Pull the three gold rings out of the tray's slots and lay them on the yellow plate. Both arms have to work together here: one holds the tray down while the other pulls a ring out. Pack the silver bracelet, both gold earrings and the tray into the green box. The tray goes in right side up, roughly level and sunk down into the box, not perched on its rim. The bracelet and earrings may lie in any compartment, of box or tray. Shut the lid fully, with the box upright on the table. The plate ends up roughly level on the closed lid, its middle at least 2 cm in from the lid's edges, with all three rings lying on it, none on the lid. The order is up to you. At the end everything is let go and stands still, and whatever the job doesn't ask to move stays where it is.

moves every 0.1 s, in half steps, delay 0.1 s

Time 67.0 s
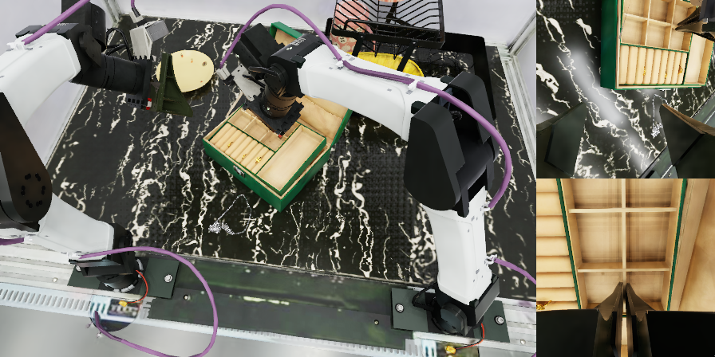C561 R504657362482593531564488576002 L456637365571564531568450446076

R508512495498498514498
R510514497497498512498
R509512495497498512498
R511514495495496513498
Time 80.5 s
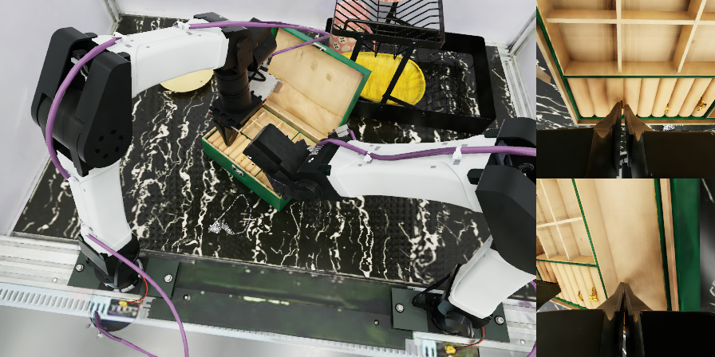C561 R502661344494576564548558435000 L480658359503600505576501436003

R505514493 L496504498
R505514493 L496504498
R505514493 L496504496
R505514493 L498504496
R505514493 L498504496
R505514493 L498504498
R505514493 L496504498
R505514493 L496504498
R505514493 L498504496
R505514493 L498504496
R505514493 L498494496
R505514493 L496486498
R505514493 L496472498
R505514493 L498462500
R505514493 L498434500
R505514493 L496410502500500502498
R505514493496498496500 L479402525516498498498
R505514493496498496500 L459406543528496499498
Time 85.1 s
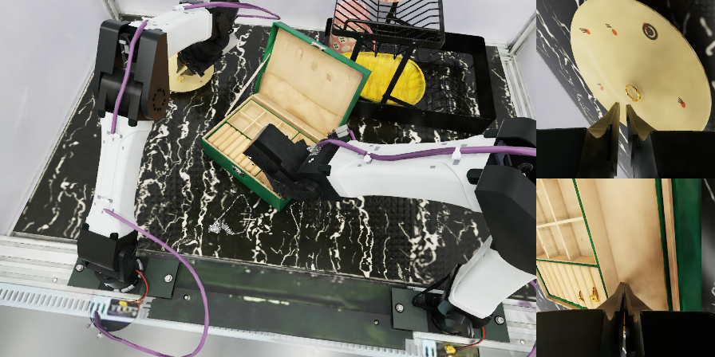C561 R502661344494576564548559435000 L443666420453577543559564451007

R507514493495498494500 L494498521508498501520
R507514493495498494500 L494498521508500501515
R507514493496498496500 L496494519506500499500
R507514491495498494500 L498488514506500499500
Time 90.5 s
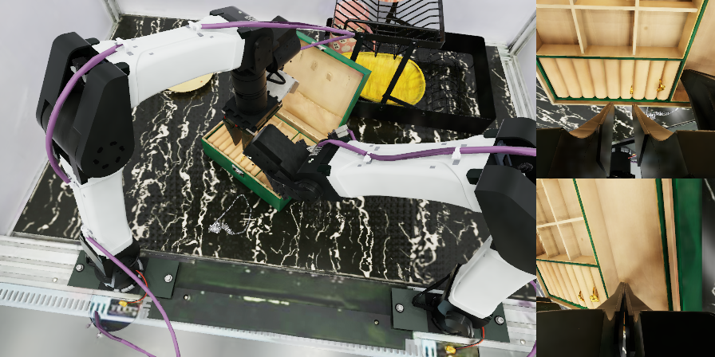C561 R502661344494576565548559435000 L487652353500600507576504436019

R507514491495498494500 L510524479494502497500
R507514491495498494500 L513518487495502494500
R507514491495498494500 L513516488497502494500
R507514491495498494500 L511516487495502494500
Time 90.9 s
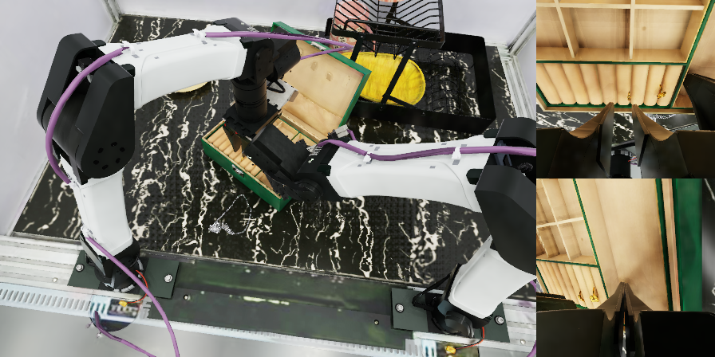C561 R502661344494576565548559435000 L487655352500600506576504435019

R507514491495498494500 L509514487
R507514491495498494500 L509510487
R507514493495498494500 L507510487
R507514491495498494500 L506512485
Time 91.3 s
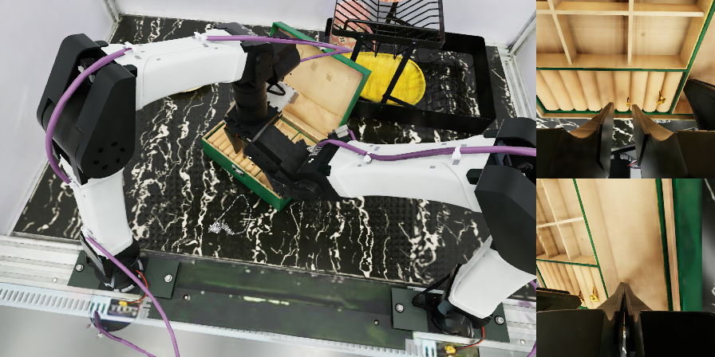C561 R502661344494576565548559435000 L487657352500600507576504435019

R507514491495498494500 L504510485
R507514491495498494500 L507508487
R507514493495498494500 L507506487
R507514493495498494500 L506504485
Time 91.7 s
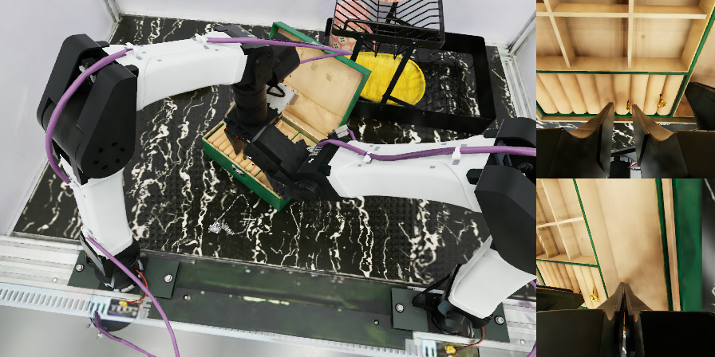C561 R502661344494576565548559435000 L487657352501600507576504435019

R507514491495498494500 L504504485494500499500
R507514491495498494500 L504504485494500499500
R507514491495498494500 L504504485494500499500
R507514491495498494500 L504504485494500499500
R507514491495498494500 L504504485494502499500
R507514491495498494500 L504504485494502499500
R507514491495498494500 L504504485
R507514493495498494500 L503504488
R507514491495498494500 L503504488
R507514491495498494500 L503504488
R507514491495498494500 L503504488
R507514491495498494500 L501504488
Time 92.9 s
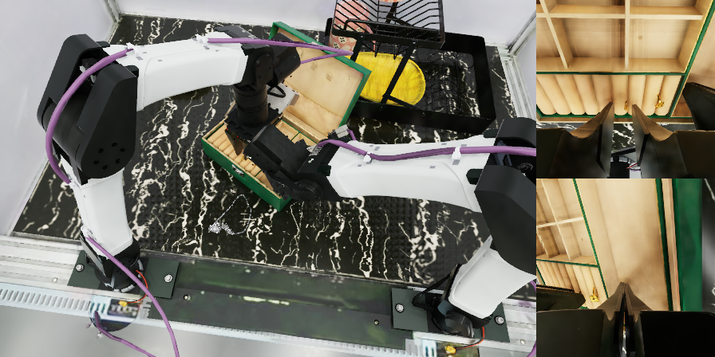C561 R502661344494576565548559435000 L488657351501600506576503435018

R507514491495498494500 L501504490
R507514491495498494500 L501504490
R507514491495498494500 L501504490
R507514493495498494500 L501504490496500500482
R507514493495498494500 L499504492496500500482
R507514491495498494500 L497504494498500500489
R507514491495498494500 L494504497
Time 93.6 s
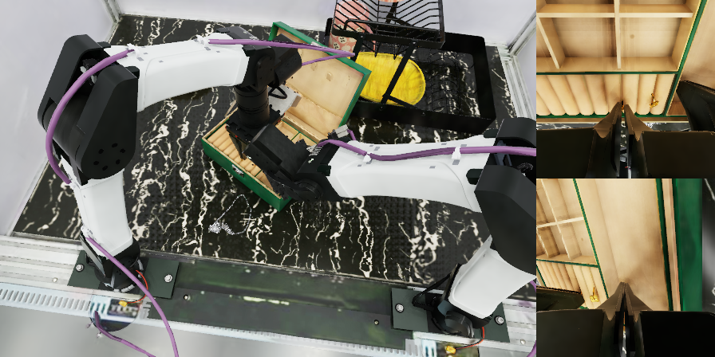C561 R502661344494576565548559435000 L489658351502600505575502434003

R507514491495498494500 L494504497
R507514491495498494500 L494504497
R507514491495498494500 L494504497
R507514491495498494500 L494504497
R507514493495498494500 L496504496
R507514493495498494500 L496504496
R507514491495498494500 L496504496
R507514491495498494500 L496504496
R507514491495498494500 L496504496
R507514491495498494500 L496504496
R507514491495498494500 L496494496
R507514491495498494500 L496486496
R507514493495498494500 L496474496
R507514491495498494500 L496464496
R507514491495498494500 L496440498
R507514491495498494500 L496414500
R507514491493498495500 L480394516508500497498
R507514491493498495500 L466392536515500494498
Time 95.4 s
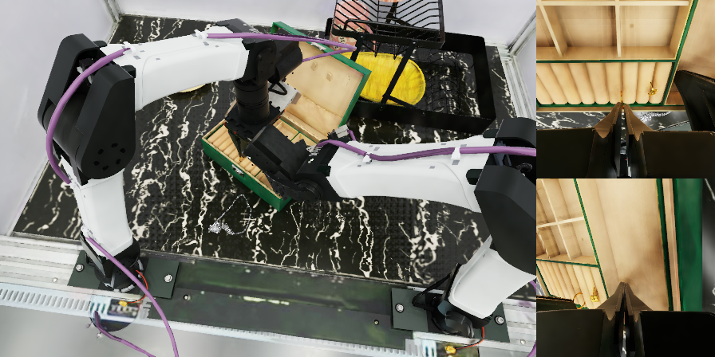C561 R502661344494576565548559435000 L489651350502600504575501434002

R507514491493498495500 L430402574529502493498
R507514491494498497500 L402400612543502489498
R507514491493498495500 L388410648553506492498
R507514491493498495500 L388422668560510497498
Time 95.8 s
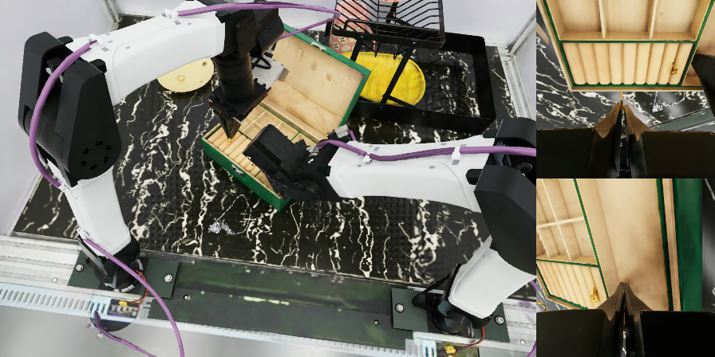C561 R502661344494576565548559435000 L478642360506599512577503437002

R507514491493498495500 L397442679559516509498
R507514491494498497500 L404454686560518517498
R507514491494498497500 L407462696557520526498
R507514491493498495500 L408474702554520534498
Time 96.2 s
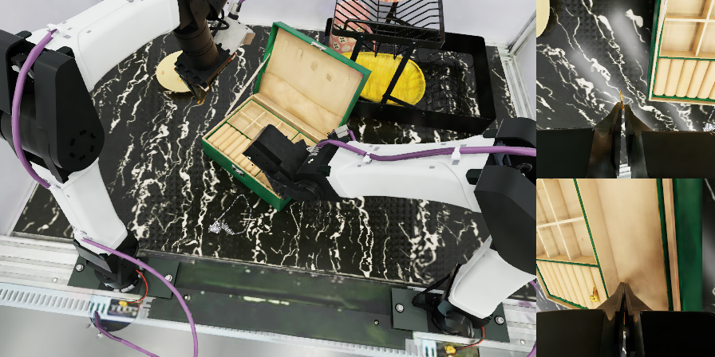C561 R502661344494576565548559435000 L464640378504596529575516435002

R507514491493498495500 L412488699549520541498
R507514491493498495500 L415492693547520545498
R507514491493498495500 L423496676544518547498
R507514491493498495500 L428496665542516550498
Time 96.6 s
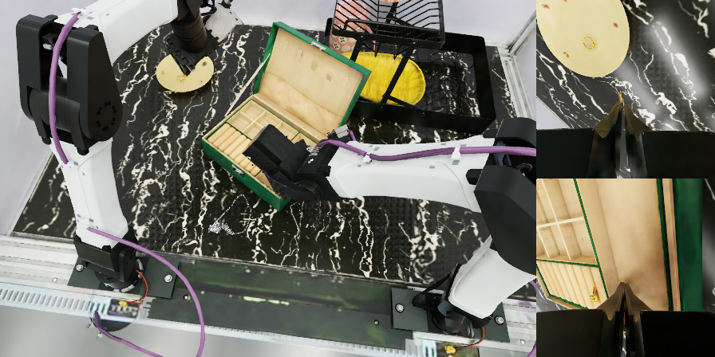C561 R502661344494576565548559435000 L452648404491590543562538432002

R507514491494498497500 L438500646538514548498
R507514491494498497500 L443504633533510547498
R507514491493498495500 L450506608531506539498
R507514491493498495500 L456506594528504533498
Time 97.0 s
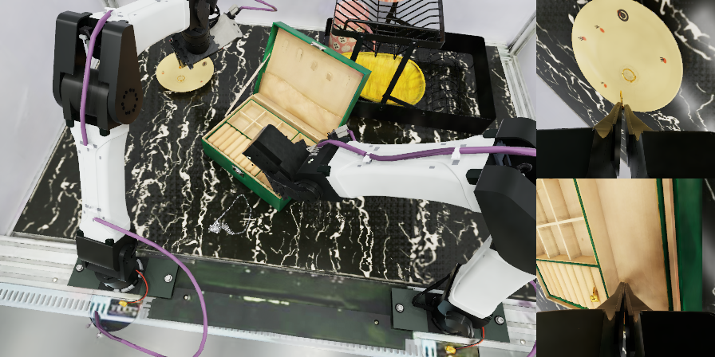C561 R502661344494576565548559435000 L448658418480585549549552430002

R507514491493498495500 L464500571527500523498
R507514491493498495500 L468500556524498515498
R507514491493498495500 L471500544521496510498
R507514491494498497500 L471506531517496508498
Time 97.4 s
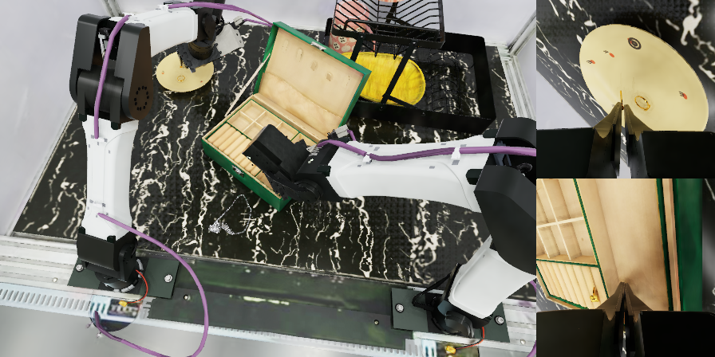C561 R502661344494576565548559435000 L446664425475580554541559431002

R507514491494498497500 L471504525515494508498
R507514491493498495500 L472500523513494509498
R507514491493498495500 L474486523513494507498
R507514491493498495500 L474482521513494507498
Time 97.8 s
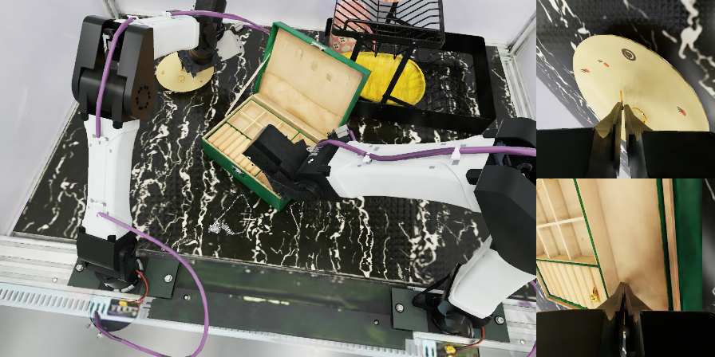C561 R502661344494576565548559435000 L446668425475579556541561432002

R507514491494498497500 L474482519511494507514
R507514491494498497500 L474482517511494507506
R507514491494498497500 L474482517509494507500
R507514491493498495500 L474482517509494507500
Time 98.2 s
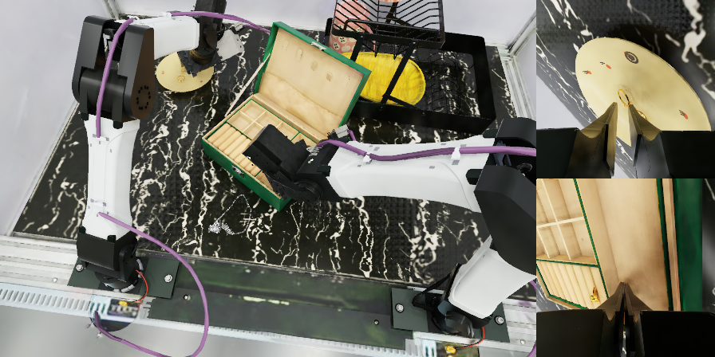C561 R502661344494576565548559435000 L446668426474579556541561432006

R507514491493498495500 L474482517509494507500
R507514491493498495500 L476480517511494507500
R507514491494498497500 L476478517511494507500
R507514491493498495500 L474478517511494507521
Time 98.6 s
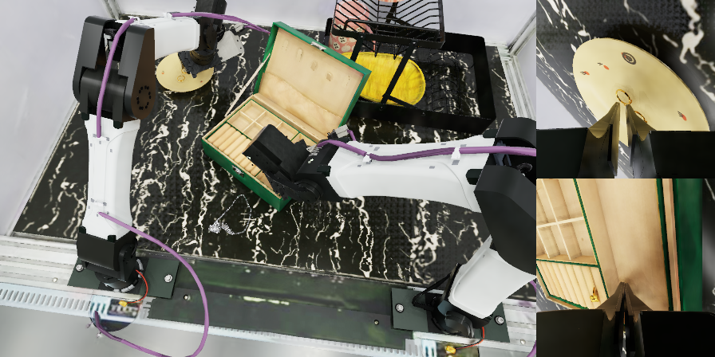C561 R502661344494576565548559435000 L446669426474579556541561432006

R507514491493498495500 L474476517511494507521
R507514491493498495500 L476476517511494507516
R507514491494498497500 L476476517511494505500
R507514491493498495500 L476476517511494507500
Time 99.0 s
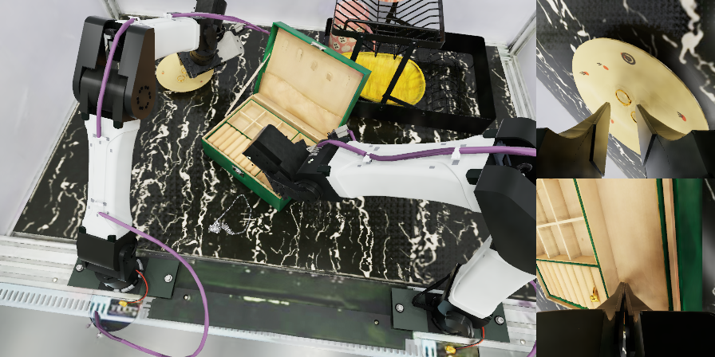C561 R502661344494576565548559435000 L446669425474579556541561432026

R507514491493498495500 L474476517511494507500
R507514491493498495500 L474476517511494507500
R507514491493498495500 L477460513511494507500
R507514491494498497500 L479444508511494507500
R507514491494498497500 L483414496509494505500
R507514491493498495500 L488384485508494503500
R507514491493498495500 L498360450503496492500
R507514491493498495500 L505338423500496478500
R507514491493498495500 L524344389494498464500
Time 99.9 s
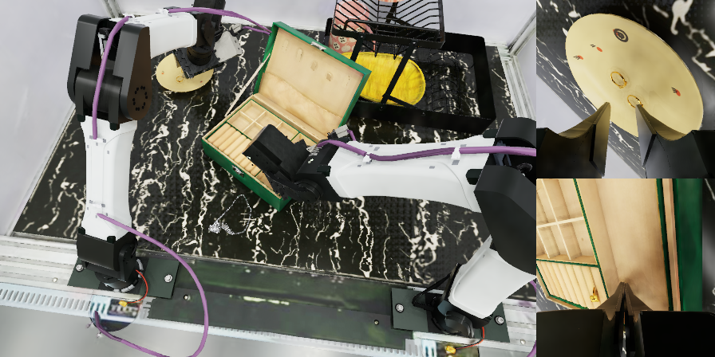C561 R502661344494576565548559435000 L445661419475582551542556429026

R507514491493498495500 L538372355485500457500
R507514491494498497500 L552418333475500457500
R507514491494498497500 L563450326467500457500
R507514491493498495500 L575468328465496462500
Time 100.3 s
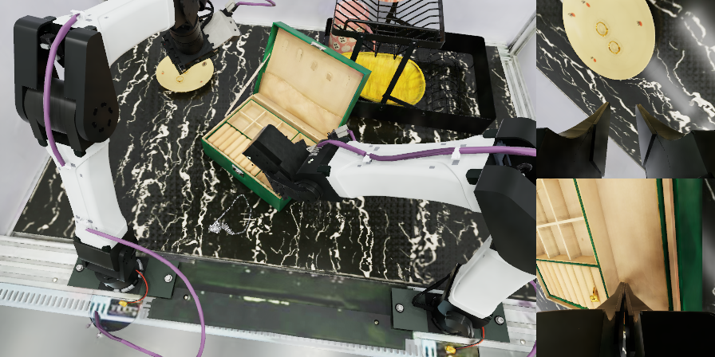C561 R502661344494576565548559435000 L451646401490589545550544425026

R507514491493498495500 L582472332464494464500
R507514491493498495500 L590472337464488468495
R507514491493498495500 L597470342464484470495
R507514491493498495500 L604474351463476474495
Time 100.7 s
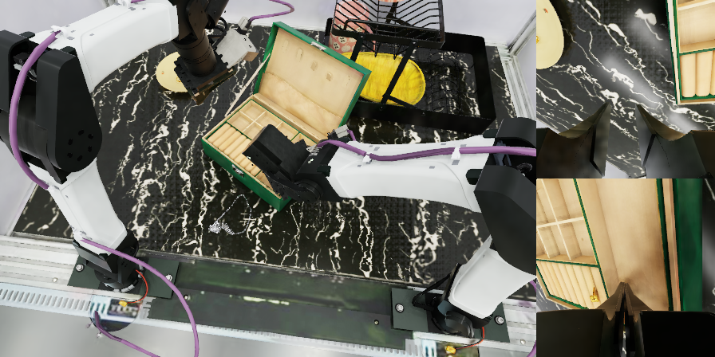C561 R502661344494576565548559435000 L467644374507597525555518419022

R507514491494498497500 L611478357459470478500
R507514491493498495500 L609484377458466485500
R507514491493498495500 L609482397458462489500
R507514491493498495500 L597488435465462494500
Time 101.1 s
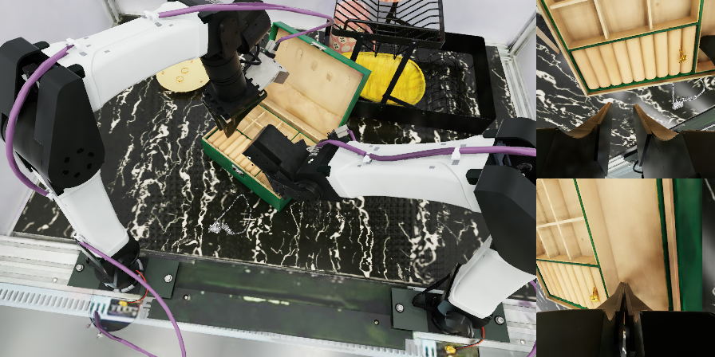C561 R502661344494576565548559435000 L484644353512599505563497422021

R507514491494498497500 L586496456469462495500
R507514491494498497500 L552510476480470498500
R507514491493498495500 L529520491490478497500
R507514491493498495500 L512518503498486496500
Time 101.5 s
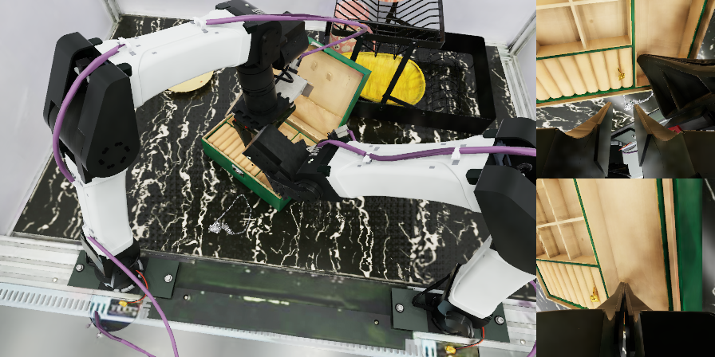C561 R502661344494576565548559435000 L495647346511599493572487432021

R507514491493498495500 L507518507504492496500
R507514491494498497500 L503512510504496496500
R507514491493498495500 L505504511506496495500
R507514491493498495500 L506494513506498495500
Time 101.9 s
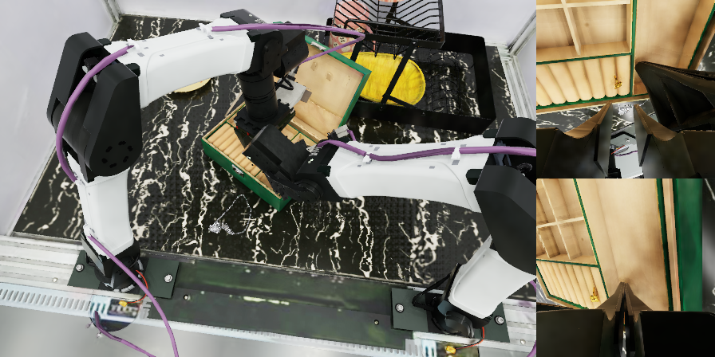C561 R502661344494576565548559435000 L495651346511599492574486435021

R507514491493498495500 L503492512506498495500
R507514491494498497500 L501492510
R507514491493498495500 L501492510
R507514491493498495500 L501492508
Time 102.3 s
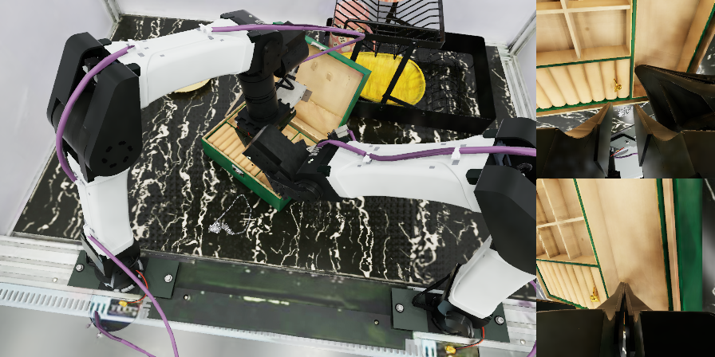C561 R502661344494576565548559435000 L495651346512599492575486435021

R507514491493498495500 L501492508
R507514491494498497500 L501492508
R507514491494498497500 L499490510
R507514491493498495500 L499490510
R507514491493498495500 L501490508
R507514491493498495500 L501490508
R507514491494498497500 L501490508
R507514491494498497500 L501490508
R507514491493498495500 L501490508
R507514491493498495500 L501490508
R507514491493498495500 L501490508
R507514491493498495500 L501490506
R507514491493498495500 L501492506
R507514491494498497500 L501492506
R507514491493498495500 L501492506
R507514491493498495500 L498490504
R507514491493498495500 L498492504
R507514491493498495500 L498490504
R507514491493498495500 L499502506
R507514491494498497500 L499514506
R507514491494498497500 L499522506
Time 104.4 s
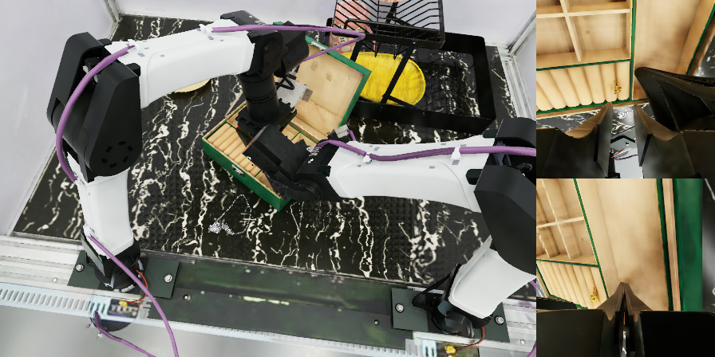C561 R502661344494576565548559435000 L496651347513599493575486435021

R507514491493498495500 L496528504
R507514491493498495500 L496522504
R507514491494498497500 L499520506
R507514491494498497500 L499516506
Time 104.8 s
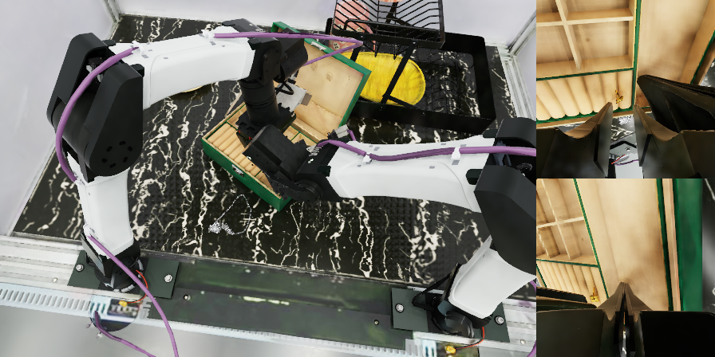C561 R502661344494576565548559435000 L496655347513599494574486435021

R507514491493498495500 L496514504
R507514491493498495500 L496514502
R507514491494498497500 L494514503
R507514491493498495500 L494512503
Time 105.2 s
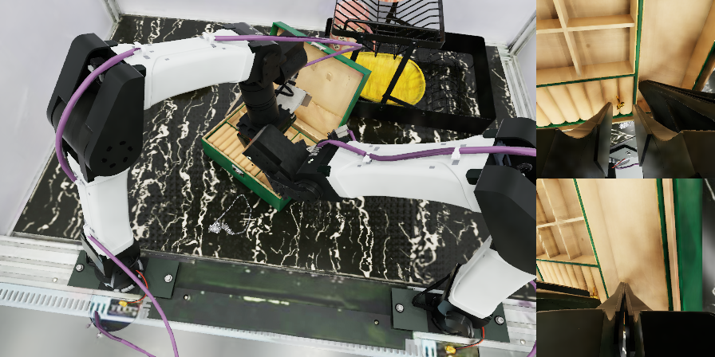C561 R502661344494576565548559435000 L496656347514599494574486435021

R507514491493498495500 L496510502
R507514491493498495500 L494508501
R507514491494498497500 L494508501
R507514491494498497500 L494508501
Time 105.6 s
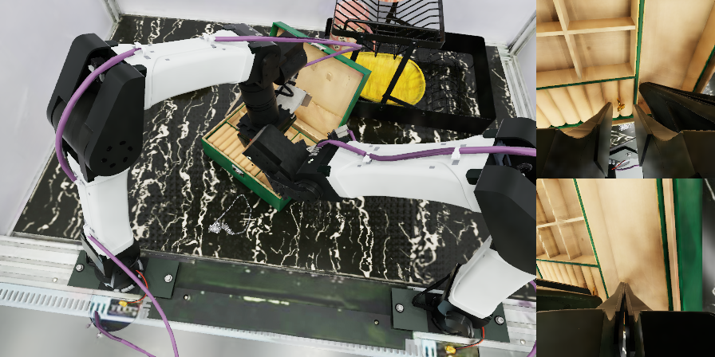C561 R502661344494576565548559435000 L496657347514599495575486435021

R507514491493498495500 L494508499
R507514491493498495500 L494508499
R507514491493498495500 L494508499
R507514491493498495500 L494508501
R507514491493498495500 L494506501
R507514491493498495500 L494506501
R507514491494498497500 L494506501
R507514491494498497500 L494506501
R507514491493498495500 L494506501
R507514491493498495500 L496506498
R507514491493498495500 L496506498
R507514491493498495500 L498504498
R507514491493498495500 L498504500
R507514491493498495500
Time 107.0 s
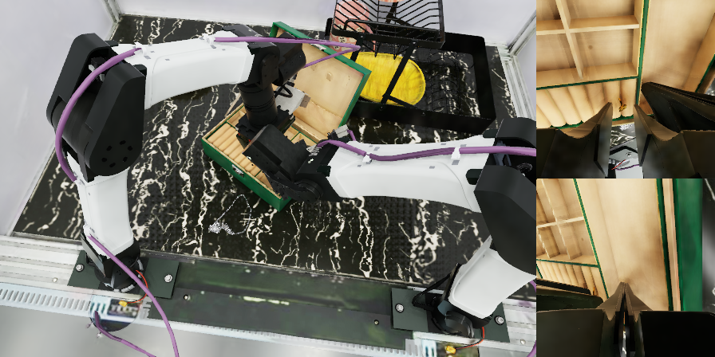C561 R502661344494576565548559435000 L496657347514599494575486435021

R507514491493498495500
R507514491493498495500
R507514491494498497500
R507514491493498495500
R507514491493498495500
R507514491493498495500 L500502500500500502495
R507514491494498497500 L500502500500500502495
R507514491494498497500 L500502500498500502490
R507514491493498495500 L498502500500500502491
R507514491493498495500 L500502500500500502492
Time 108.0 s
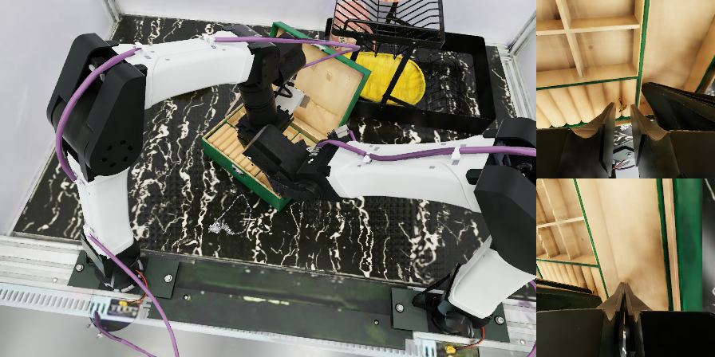C561 R502661344494576565548559435000 L496657347514599494575486435010

R507514491493498495500 L500502500500500502495
R507514491493498495500 L498502500500500502495
R507514491493498495500 L498502500500500502495
R507514491494498497500 L498502500500500502495
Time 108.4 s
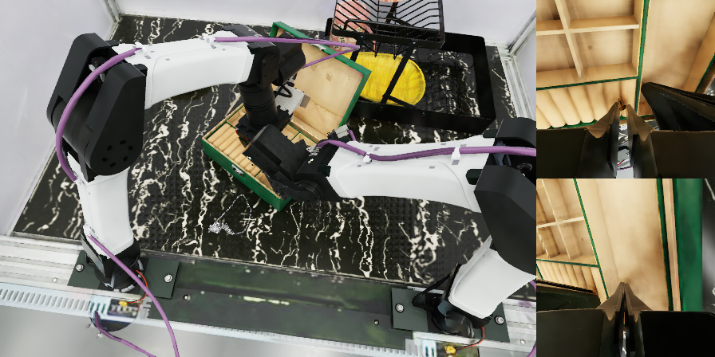C561 R502661344494576565548559435000 L496657347514599494575485435007

R507514491494498497500 L498502500500500502505
R507514491493498495500
R507514491493498495500
R507514491493498495500
R507514491493498495500
R507514491493498495500
R507514491494498497500
R507514491493498495500
R507514491493498495500
R507514491493498495500 L500492500500500502490
R507514491494498497500 L500484500
R507514491493498495500 L500474500
R507514491493498495500 L500462500
R507514491493498495500 L502438502
R507514491494498497500 L500416504
R507514491493496495500 L486402520510500499494
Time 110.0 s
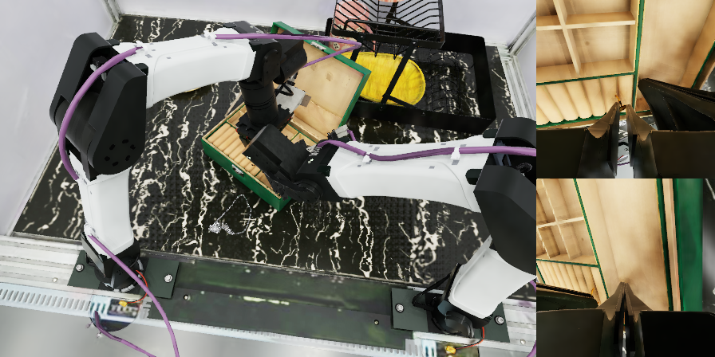C561 R502661344494576565548559435000 L496653347513599492575486436006

R507514491493496495500 L471402531516500498494
R507514491493496495500 L435416564526502499494
R507514491493496495500 L408420593536504498494
R507514491493496495500 L391426623546506499494
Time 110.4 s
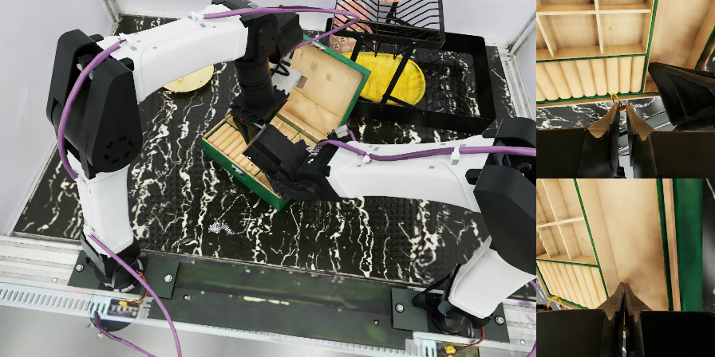C561 R502661344494576565548559435000 L489646354511599498577491436006

R507514491493496495500 L389432641553510502494
R511498489493496495500 L398448652555516508494
R514484484493496495500 L408458663556520512494
R522454479493496495500 L417470672557524520494
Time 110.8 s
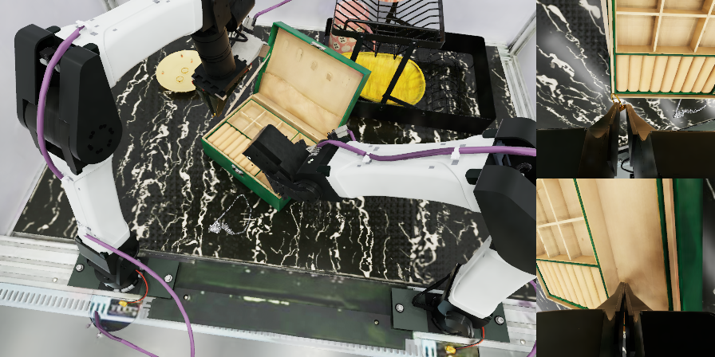C561 R502661344494576565548559435000 L473643370506599514577504436006

R525424475496496496500 L422480682555524526494
R542390477504490496500 L430498681552524534494
R543358489516480502500 L437504676549524541494
R554340516537466508514 L451504669549524543494
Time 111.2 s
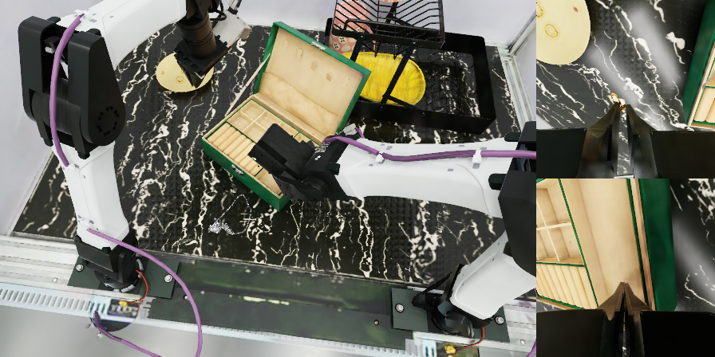C561 R508658340498579562553553434000 L460646392495595531569525432006

R574344536553454506509 L458500662547524545494
R595376554564448499524 L470502648545520543494
R588388569572442498514 L475504638543518541494
R569390579582438497530 L485506614538514534494
